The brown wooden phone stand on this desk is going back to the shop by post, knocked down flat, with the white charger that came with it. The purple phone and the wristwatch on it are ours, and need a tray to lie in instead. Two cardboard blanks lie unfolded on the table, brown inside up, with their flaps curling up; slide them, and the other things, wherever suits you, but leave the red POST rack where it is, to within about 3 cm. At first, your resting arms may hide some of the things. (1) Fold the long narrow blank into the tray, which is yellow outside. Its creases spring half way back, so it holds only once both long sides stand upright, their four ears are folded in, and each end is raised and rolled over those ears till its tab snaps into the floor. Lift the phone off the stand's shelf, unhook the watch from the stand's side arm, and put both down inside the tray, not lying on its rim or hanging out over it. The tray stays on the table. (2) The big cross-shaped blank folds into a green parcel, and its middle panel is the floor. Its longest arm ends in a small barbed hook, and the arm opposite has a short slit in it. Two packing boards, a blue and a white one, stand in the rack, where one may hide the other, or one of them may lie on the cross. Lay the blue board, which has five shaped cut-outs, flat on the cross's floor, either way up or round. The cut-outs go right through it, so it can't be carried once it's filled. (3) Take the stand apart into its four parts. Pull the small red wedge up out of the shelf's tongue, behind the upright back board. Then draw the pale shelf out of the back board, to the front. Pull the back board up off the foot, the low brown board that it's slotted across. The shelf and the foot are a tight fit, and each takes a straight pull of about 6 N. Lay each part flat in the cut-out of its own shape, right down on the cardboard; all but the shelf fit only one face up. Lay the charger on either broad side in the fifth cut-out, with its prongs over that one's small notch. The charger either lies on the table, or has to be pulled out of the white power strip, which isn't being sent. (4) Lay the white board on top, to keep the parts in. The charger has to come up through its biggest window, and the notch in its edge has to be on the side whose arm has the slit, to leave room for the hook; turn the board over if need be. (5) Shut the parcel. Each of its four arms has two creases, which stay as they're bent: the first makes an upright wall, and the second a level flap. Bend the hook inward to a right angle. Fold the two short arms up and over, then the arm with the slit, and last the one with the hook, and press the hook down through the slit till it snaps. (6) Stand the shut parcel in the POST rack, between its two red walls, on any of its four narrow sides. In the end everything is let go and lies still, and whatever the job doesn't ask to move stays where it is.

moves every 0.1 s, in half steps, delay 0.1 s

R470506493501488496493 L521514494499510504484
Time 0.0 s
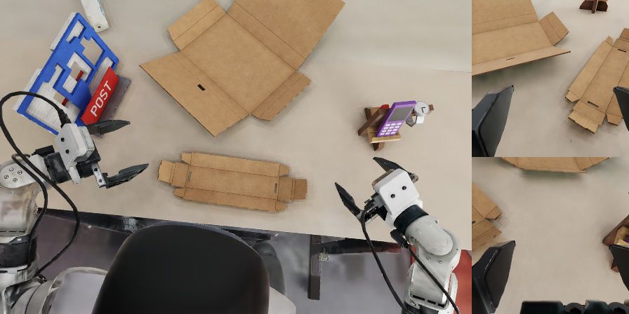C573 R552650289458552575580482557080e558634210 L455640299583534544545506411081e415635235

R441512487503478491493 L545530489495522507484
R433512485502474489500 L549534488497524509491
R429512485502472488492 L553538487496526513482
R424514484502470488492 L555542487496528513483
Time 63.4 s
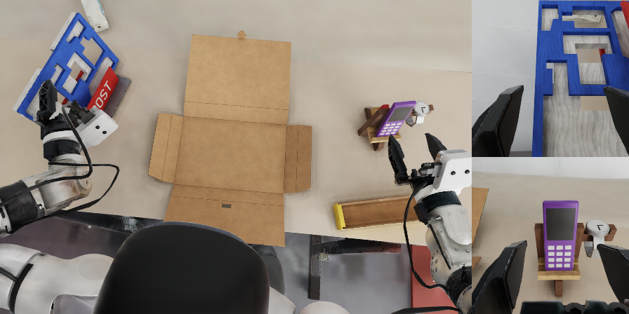C573 R573638303489525596599501511060e568597229 L418639325475514596520598491065e411602256

R502484512
R498484511
R498486511
R498486511
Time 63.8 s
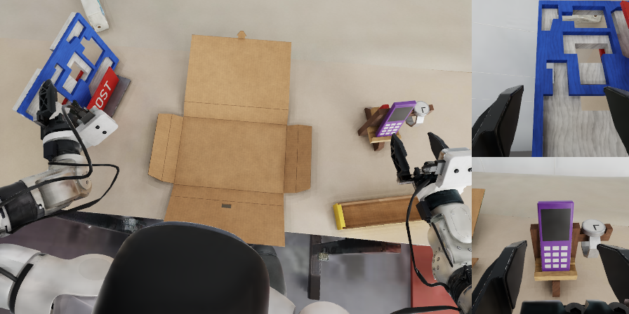C573 R574638303490526596599501510060e568597229 L418639325475514596520598491065e411602256

R496486511
R495488507
R497492505
R498496502
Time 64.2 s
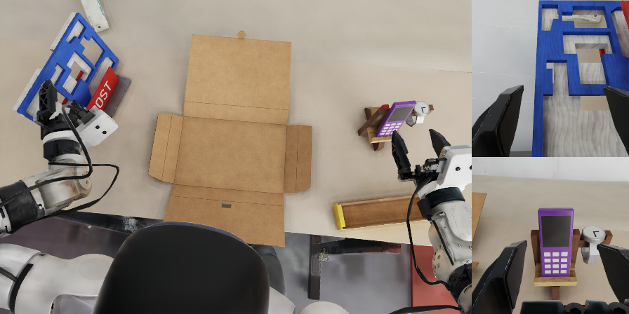C573 R574637304489524597599500511060e568597229 L418639325475514596520598491065e411602256

hold
hold
hold
R494508527498500500500
R488514553
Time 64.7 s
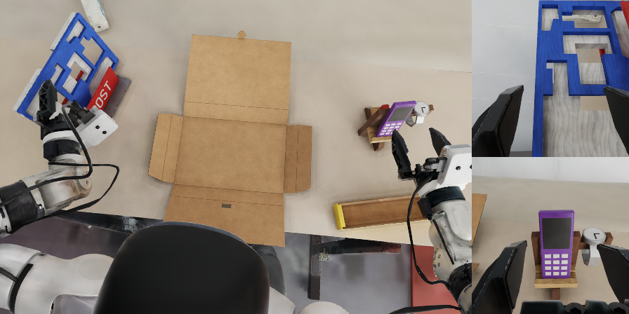C573 R573637305488524596599500512060e568598230 L418639325475514596520598491065e411602256

R492514560
R502510550
R507504531
R507502519
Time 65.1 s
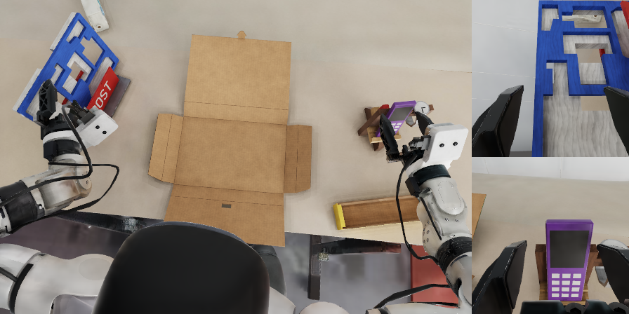C573 R571640314487525596599501514060e568601236 L418639325475514596520598491065e411602256

R508498509e501510496
R503498506e503508493
R503492504502502500493
R503488504504502499493
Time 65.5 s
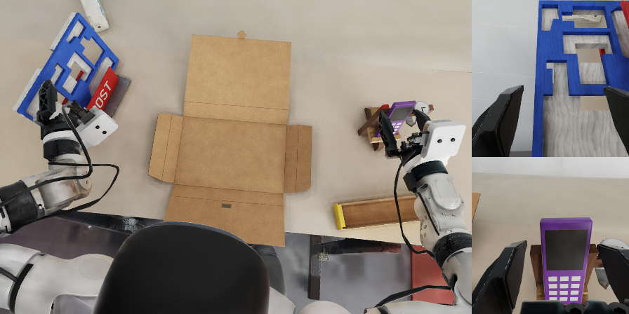C573 R571641316488525596599502512059e568602237 L418639325475514596520598491065e411602256

R506496499500502500486
R504498499500502500486
R500500500500500500491
hold
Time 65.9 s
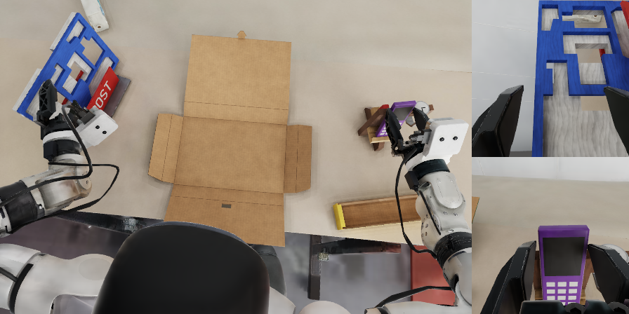C573 R572640316489525596599501511043e568602237 L418639325475514596520598491065e411602256

hold
hold
hold
R500502498500500500493
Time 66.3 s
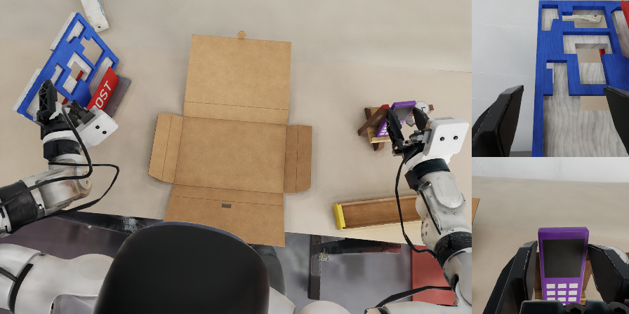C573 R572639316489524596599501511042e568602237 L418639325475514596520598491065e411602256

R500502498500500500493
R500500500500500500486
R500500500500500500493
R500500500500500500493
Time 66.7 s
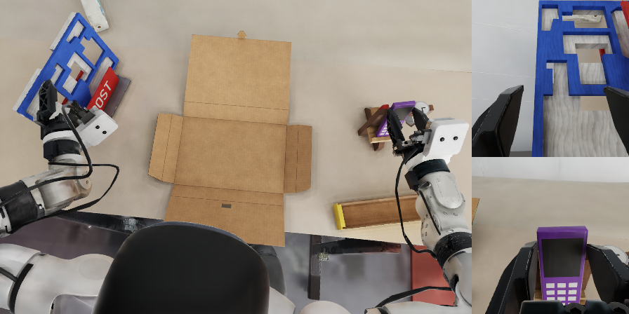C573 R572639316489524596599501511039e568602237 L418639325475514596520598491065e411602256

R500500500500500500493
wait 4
R499474506
R498448512
R497426517
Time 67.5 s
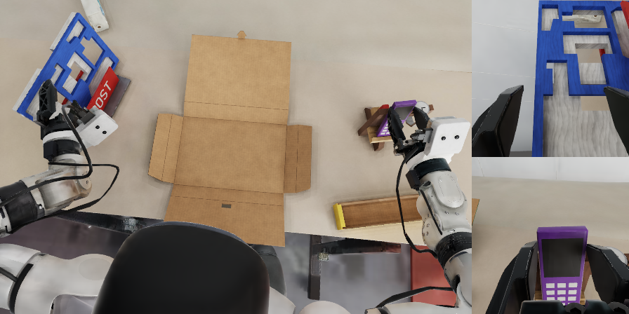C573 R572637316489524596599501511039e568601236 L418639325475514596520598491065e411602256

R497426519
R496434515
R494438515496498501490
R491458497493486493490
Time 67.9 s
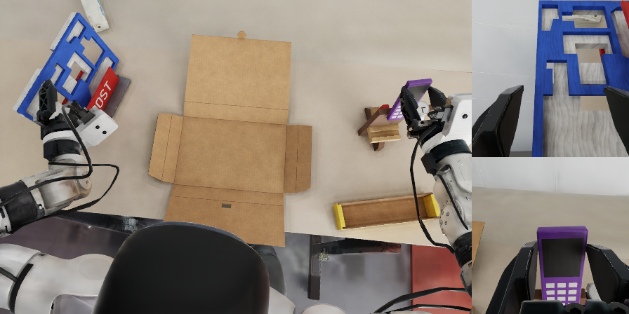C573 R572624319489524596599501511039e567596233 L418639325475514596520598491065e411602256

R487474484490476487490
R491492469487470482490
R486498464487466480490
R485506460485464480490
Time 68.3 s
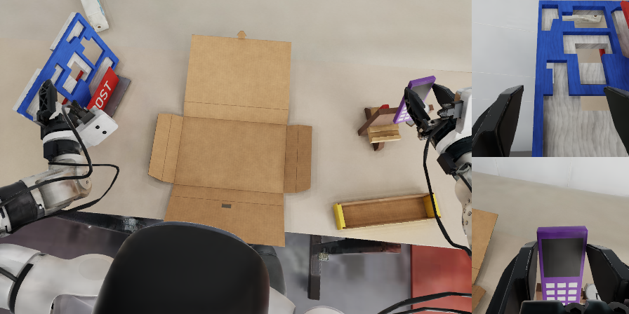C573 R570621316479532592597495524039e567593231 L418639325475514596520598491065e411602256

R485506460484462478490
R485506460484462478490
R487506458484462478490
R487510456484460478490
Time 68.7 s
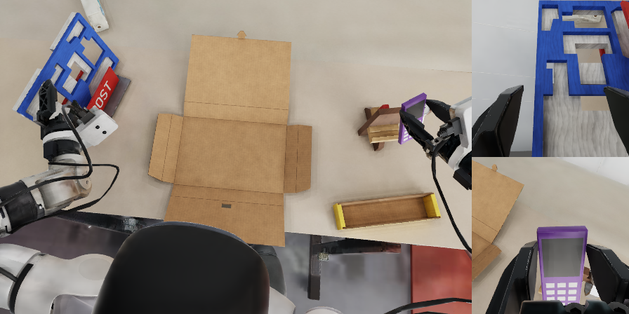C573 R567623308463545581587486547039e567592228 L418639325475514596520598491065e411602256

R487512456484460478490
R487512458486460478490
R485514458486462478490
R487518460486462478490
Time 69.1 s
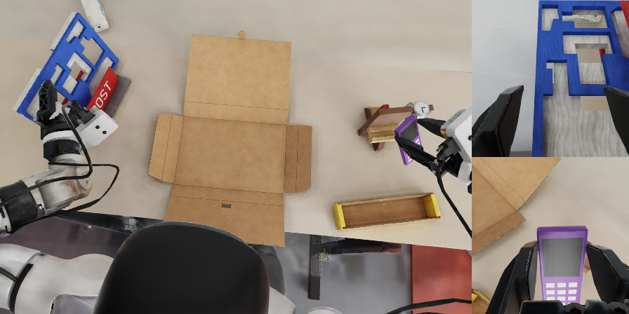C573 R565627300452559565572483568039e567592228 L418639325475514596520598491065e411602256

R485520460487462480490
R487524460487462480490
R487528460487462480490
R487536460485464480490
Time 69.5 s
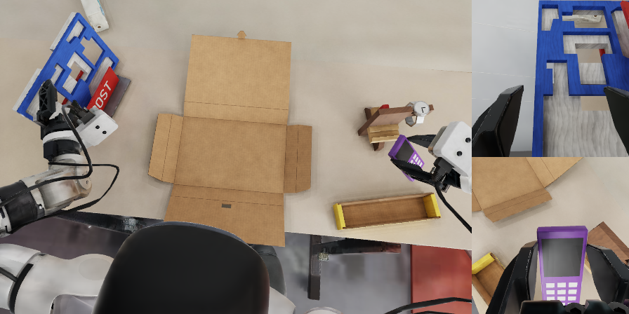C573 R563631292448570548552482583039e567592228 L418639325475514596520598491065e411602256

R489538459485464480490
R489542457485464480490
R487546456483464481490
R487548456483462481490
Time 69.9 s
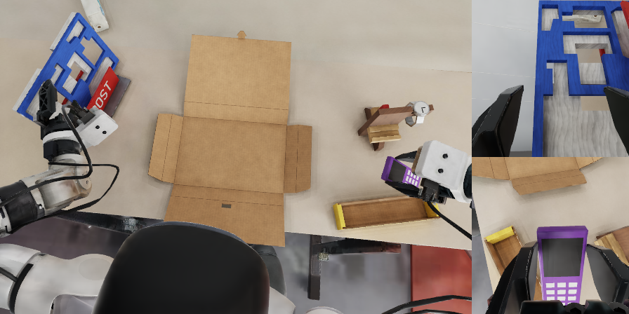C573 R562637285449580531531484594039e567593229 L418639325475514596520598491065e411602256

R484550454483460481490
R489532469488474488490e502512502
R489530471488478490490e504512499
R489522482492478489490
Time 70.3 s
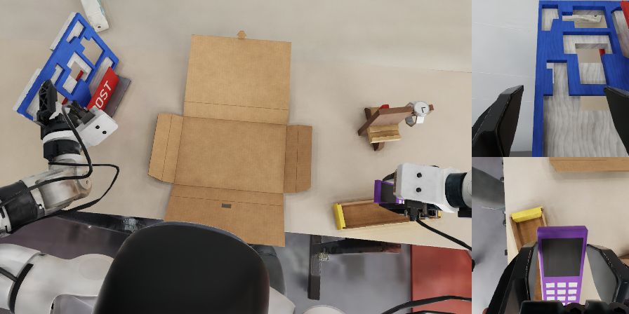C573 R560645277453587513512492599039e567594230 L418639325475514596520598491065e411602256

R488516486496474488490
R490510489497482492490
R492512487495486495490
R494514487495488495490
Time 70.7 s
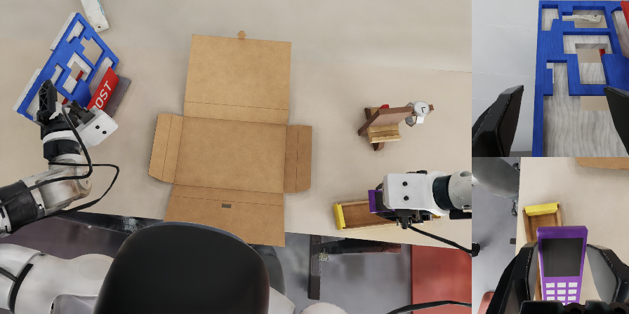C573 R559648274458590505501495600039e567595230 L418639325475514596520598491065e411602256

R493516485495486495490
R491516485493488497490
R492514487493488497490
R494514487493488497490
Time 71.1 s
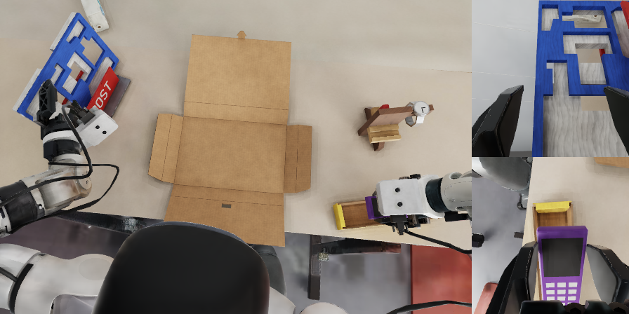C573 R559650272461592499493498600039e568595230 L418639325475514596520598491065e411602256

R494514487495490497490
R494510491496494499490
R495506495
R498504498
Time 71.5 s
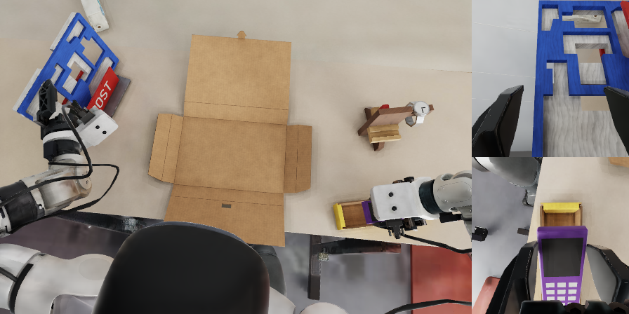C573 R558652270463593495488500599039e568595231 L418639325475514596520598491065e411602256

R498502498
R498502498
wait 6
R498504502500502498490
R498508502499504496490
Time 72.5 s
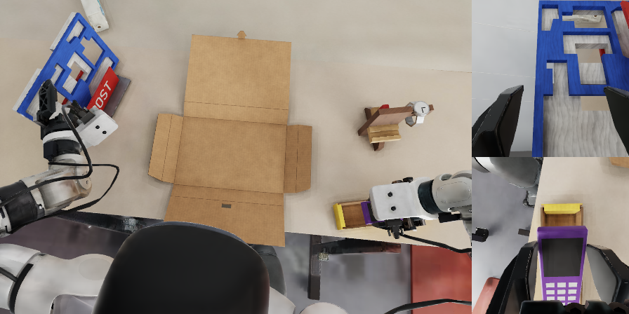C573 R558652270463593495489501599039e568595231 L418639325475514596520598491065e411602256

R497512505501504494490
R497512505501504492490
R498520502501502494490
R500526502
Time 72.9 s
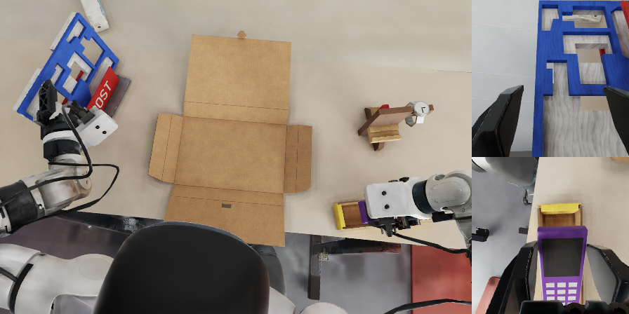C573 R557654271465594495492502600039e568595231 L418639325475514596520598491065e411602256

R500526502
R502518502
R502514500
R502514500
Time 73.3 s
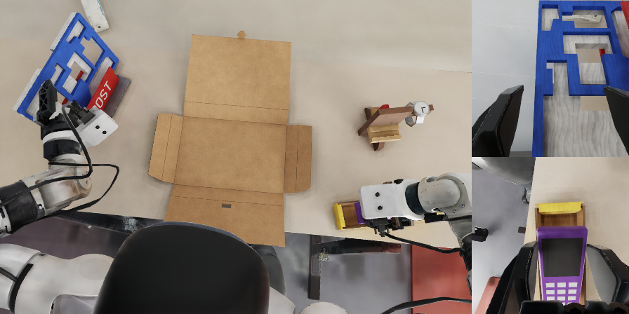C573 R557658271465594496492502600039e568596232 L418639325475514596520598491065e411602256

R502516500
R502518502
R502518502
R502512500
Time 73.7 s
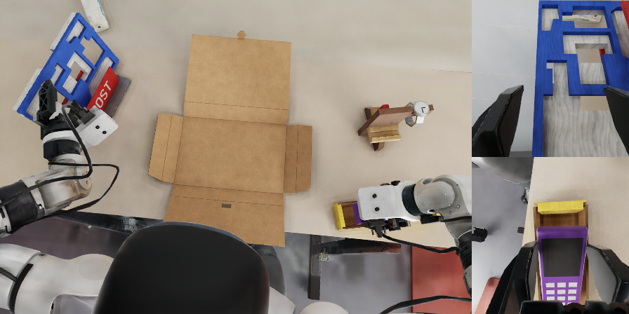C573 R557661271465594496492502600039e568597233 L418639325475514596520598491065e411602256

R502506500
hold
hold
hold
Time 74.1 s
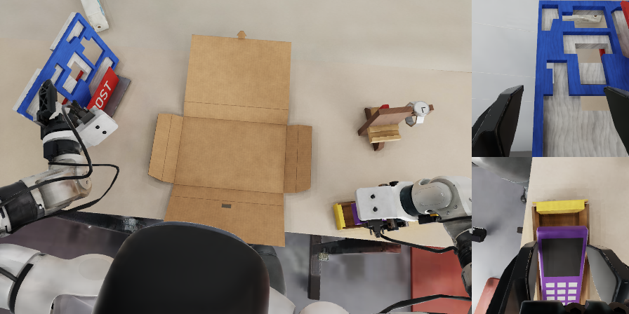C573 R557662271465594496492501600039e568598233 L418639325475514596520598491065e411602256

R502500500500500498514
R502500500500500498513
R502500500500500500509
hold
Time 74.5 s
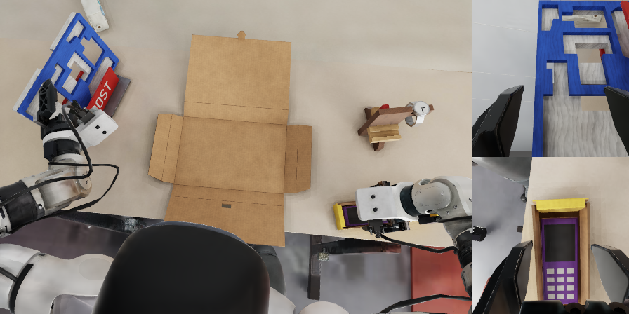C573 R557662271466594496492502600050e568598233 L418639325475514596520598491065e411602256

hold
hold
R504478499
R506456501
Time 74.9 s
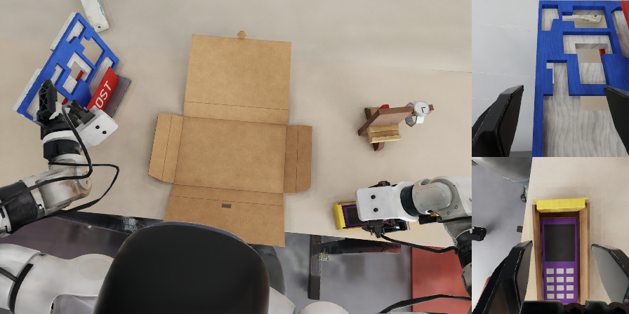C573 R557662271466594496492501600050e568597233 L418639325475514596520598491065e411602256

R509440503
R507438505
R512454512505514505500
R516470524508526509500
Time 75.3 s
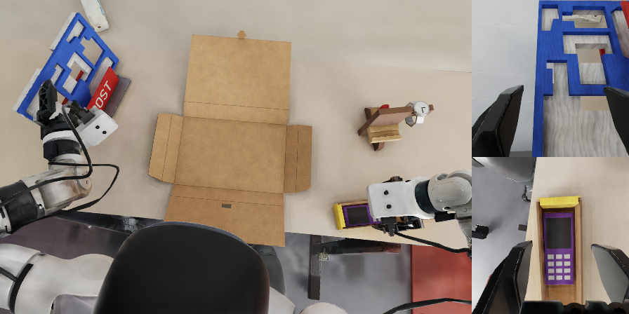C573 R559653271466594496492501600050e568595231 L418639325475514596520598491065e411602256

R524484533510538513500
R524490537512540514500
R524494537515542516500
R524494537515542516500
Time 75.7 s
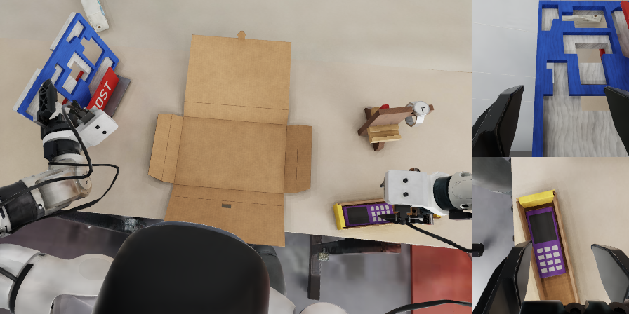C573 R562651276460591509513496599050e568595230 L418639325475514596520598491065e411602256

R526494536512542514495
R527492538512542514495
R526494536512544514495
R526494536513544516500
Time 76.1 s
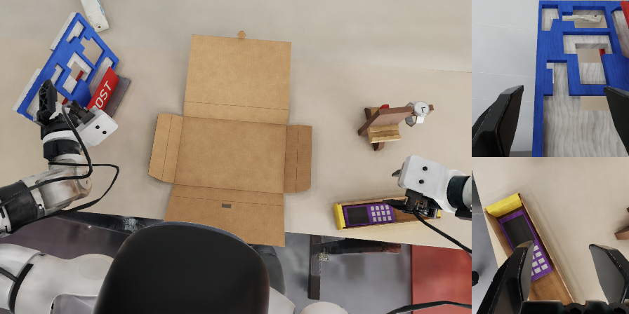C573 R566650282457587525537491593046e568596231 L418639325475514596520598491065e411602256

R526494536513544516500
R530492538514544514500
R528492536514544514500
R528494536512542514500
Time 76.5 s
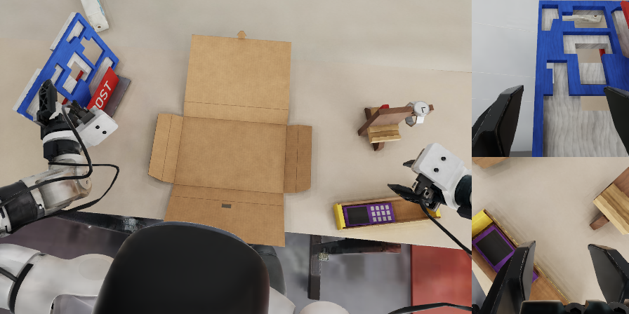C573 R571649288458580543560489579045e568597231 L418639325475514596520598491065e411602256

R528494536512542514495
R530494536512544514495
R532494533512544514495
R528494534513542516500
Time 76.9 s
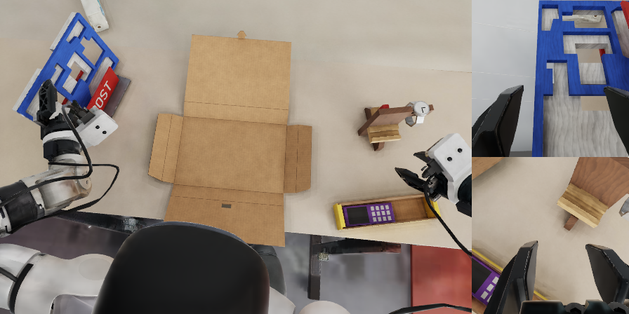C573 R575648294465573558578489561040e568597231 L418639325475514596520598491065e411602256

R526494534513542516500
R528492534513542516500
R526492532512540514500
R521492529512534512500
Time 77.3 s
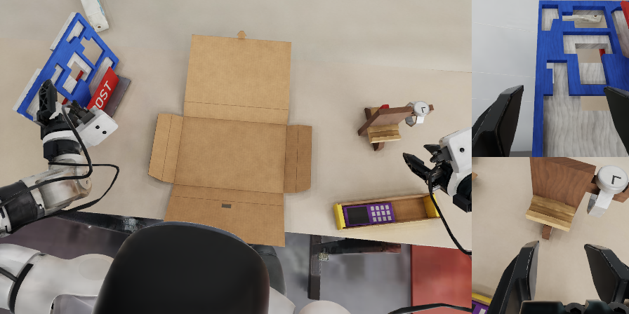C573 R580648299475566570592494539039e568598231 L418639325475514596520598491065e411602256

R518494523510528511500
R511496516507518507500
R510494514505514505495
R510492514505514505495
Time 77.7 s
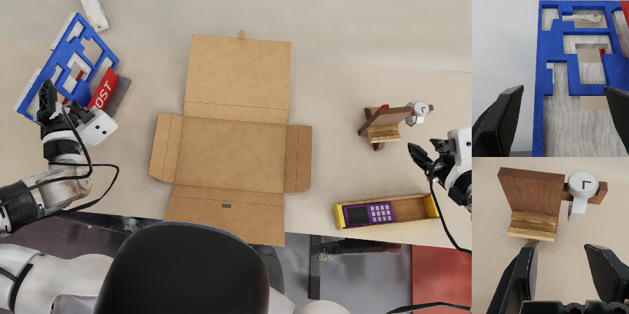C573 R583648303482562576597497525038e568599232 L418639325475514596520598491065e411602256

R511494516507518507500
R515490518509520505500
R510492514507516505500
R506494511505508503500
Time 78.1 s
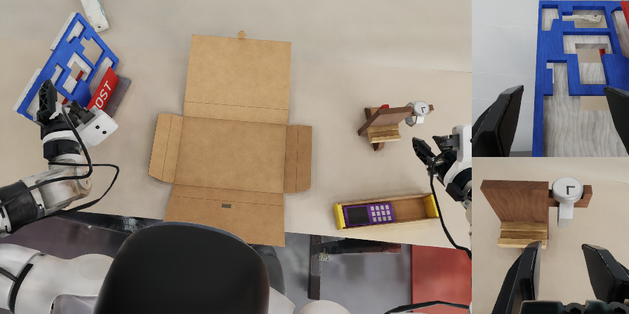C573 R585648305488560580599500515034e568599233 L418639325475514596520598491065e411602256

R501496506e501508496
R503494504e501508494
R503486506
R502480512506500497500
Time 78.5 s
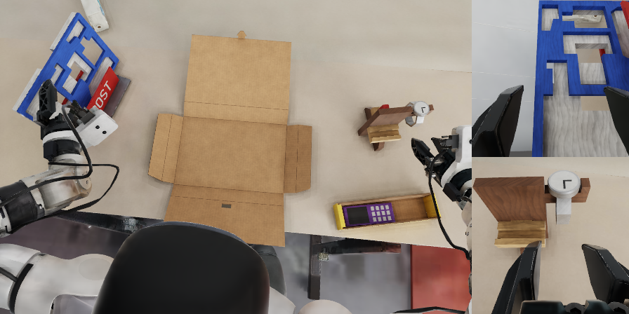C573 R585649305489559580599502512034e568600232 L418639325475514596520598491065e411602256

R505492503
R506500497
R504500497
hold
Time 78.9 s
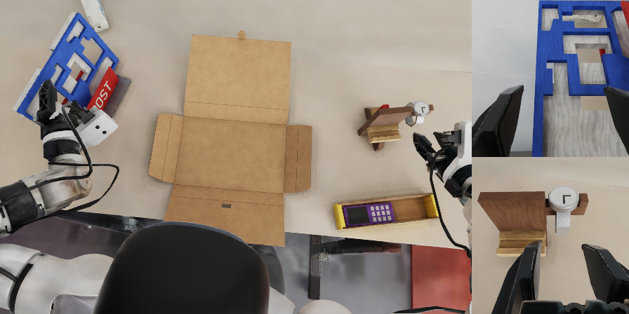C573 R585647306489558581599501512034e568600232 L418639325475514596520598491065e411602256

hold
hold
hold
R499516520
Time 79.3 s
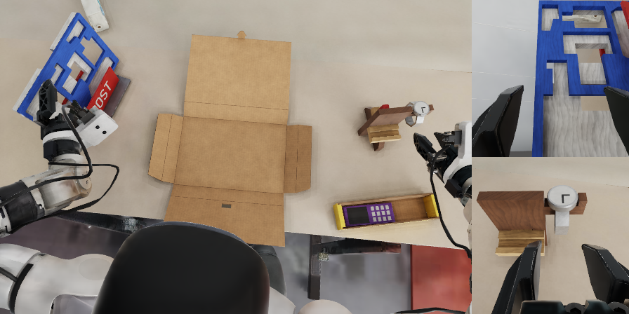C573 R585647306490558581599501512034e568601233 L418639325475514596520598491065e411602256

R499532543
R498536549
R501524544
R503510528
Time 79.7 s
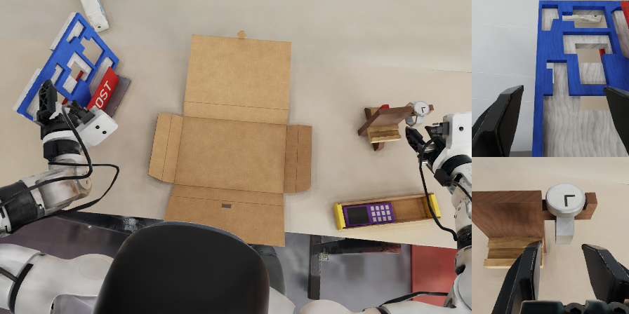C573 R585652312490558581599501511034e568605238 L418639325475514596520598491065e411602256

R499506518
R497500509
R493498507
R493496507502498502493
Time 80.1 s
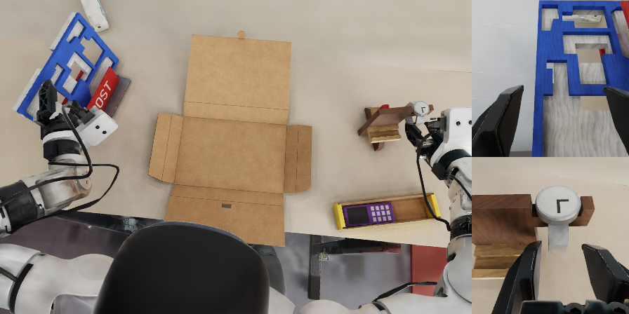C573 R586654315492559581599500510034e567608241 L418639325475514596520598491065e411602256

R493496505502498502493
R493496505502498502486
R493498505502498500488
R495498505502498500493
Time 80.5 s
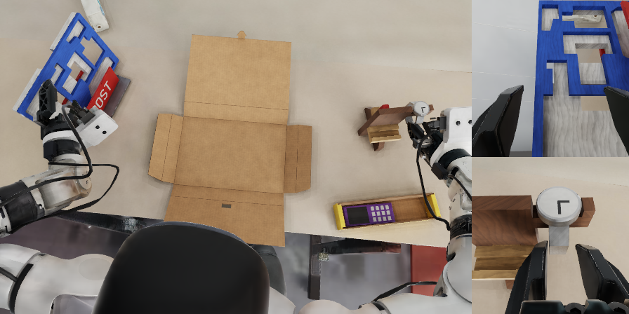C573 R585654315491558581599500511021e567608241 L418639325475514596520598491065e411602256

R496500503
hold
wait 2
R500502500500500500493
R500500500500500500493
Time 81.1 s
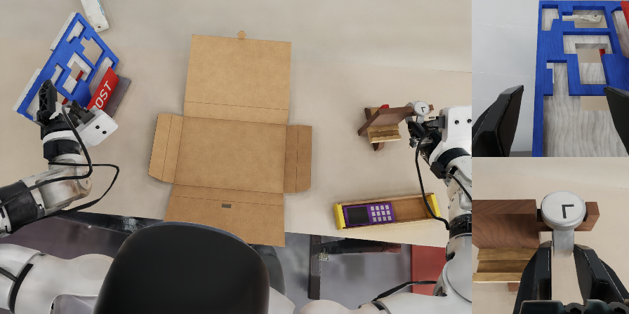C573 R585653315491558581599500511016e567608241 L418639325475514596520598491065e411602256

R500500500500500500490
R502500498500500500494
R502500498500500500495
R500492500500500500495
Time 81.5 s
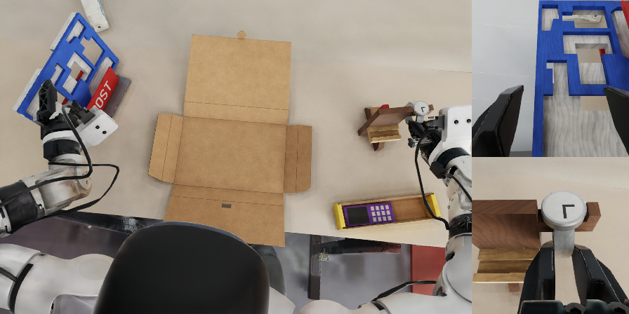C573 R585654316490558581599500512014e567608241 L418639325475514596520598491065e411602256

R502484500
R500478498
R502476498
R527484502
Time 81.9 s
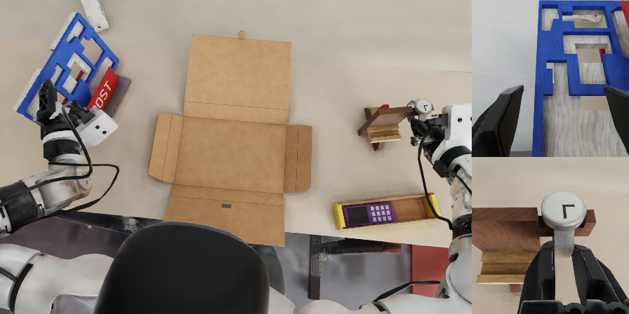C573 R585651315490558581599500512014e567607242 L418639325475514596520598491065e411602256

R552494506
R574496506
R572490496499508492490
R555488487498510490490
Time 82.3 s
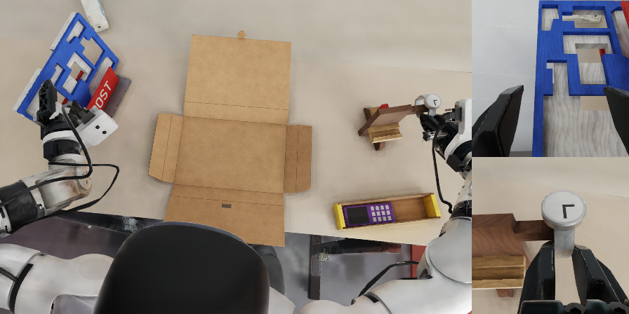C573 R590651318487557581599502514014e564611248 L418639325475514596520598491065e411602256

R540488481499510492490e492506511
R509498494
R502498500
hold
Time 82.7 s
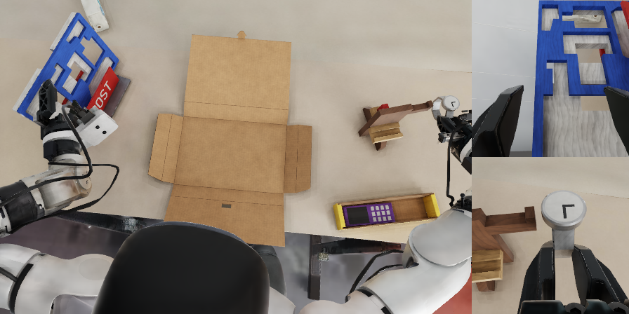C573 R596649316494558581600498509014e561614252 L418639325475514596520598491065e411602256

hold
hold
R501488492489490492490
R503474481479480483490
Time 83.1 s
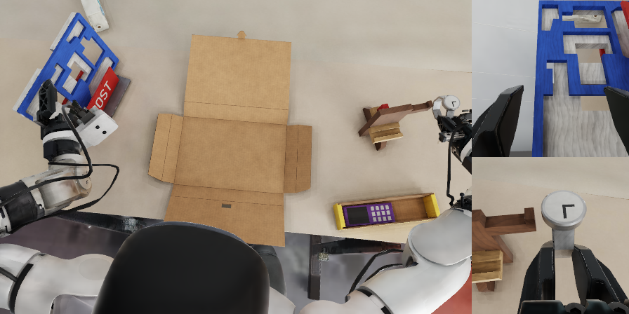C573 R596648316493558581599497510013e561613252 L418639325475514596520598491065e411602256

R503464469469476475490
R506466461467478473490
R499466458467480471490
R491472457465480471490e522424448
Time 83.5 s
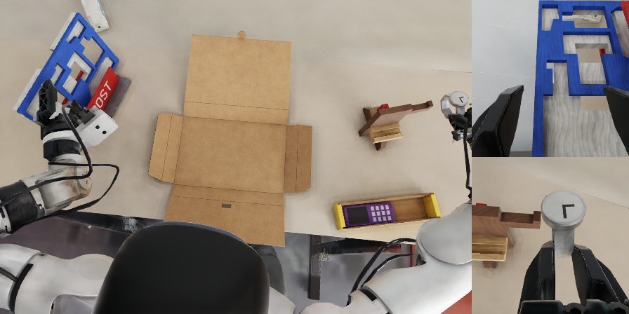C573 R597640313492569572596486524013e562606252 L418639325475514596520598491065e411602256

R485478458465480471490
R480488465463476472490
R491478459465480469490
R491474459465478469490
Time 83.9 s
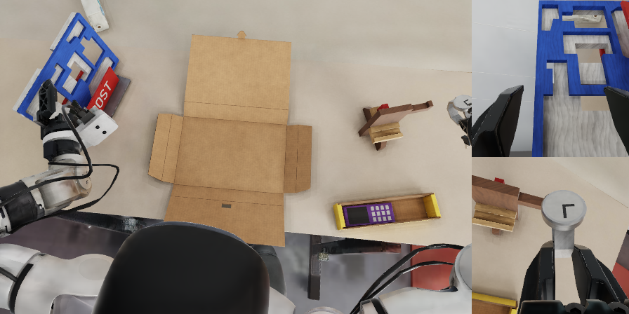C573 R594632307497581558589476539013e564594245 L418639325475514596520598491065e411602256

R491478459465478469490
R492482461465478469490
R492488463465480469490
R492492463467478469490
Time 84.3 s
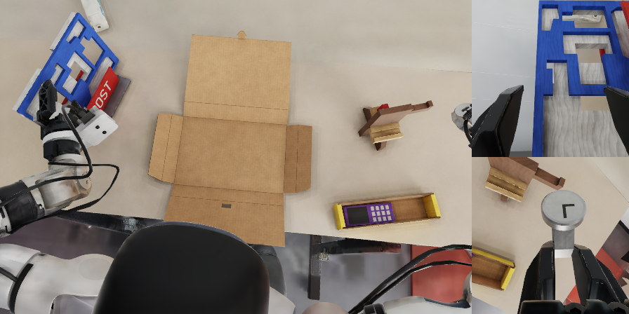C573 R593626300505590543578470555013e563588242 L418639325475514596520598491065e411602256

R492498465467478469490
R492504465469478469490
R491512469469478469490
R491516469469476469490
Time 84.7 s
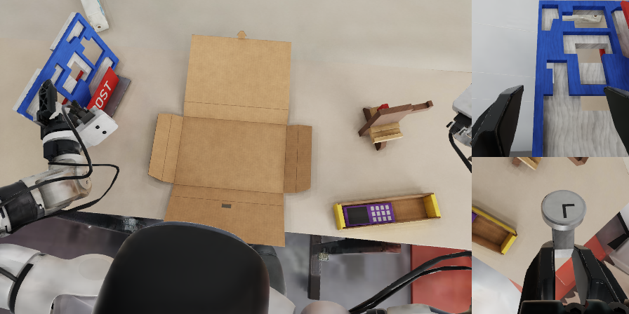C573 R592625294517595528565469569013e563585239 L418639325475514596520598491065e411602256

R489524471469476469490
R489528471470476468490
R489536471470476468490
R492540473472476468490
